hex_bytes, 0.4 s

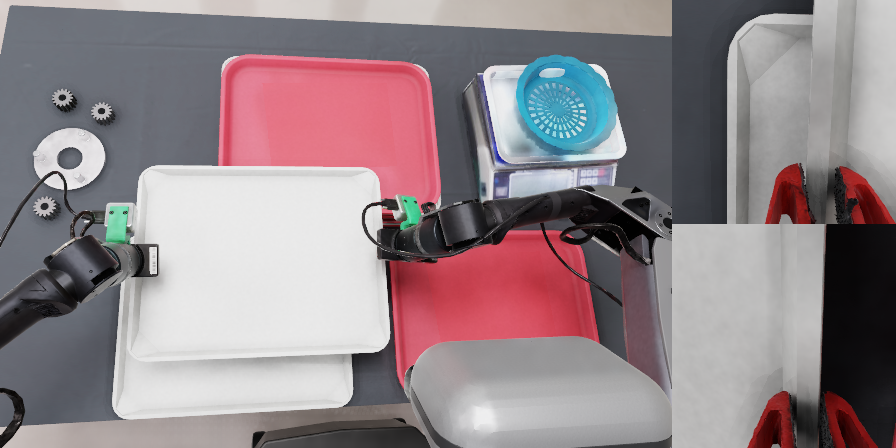R 200 858 192, -28 96 5, 96 28 3, 8. L -237 859 174, -2 96 27, 100 0 5, 10. Camera 1010, 12 95 28, 99 -13 0

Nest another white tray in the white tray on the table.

6E8773812800800800FFF6F876F7BC800800800FFF
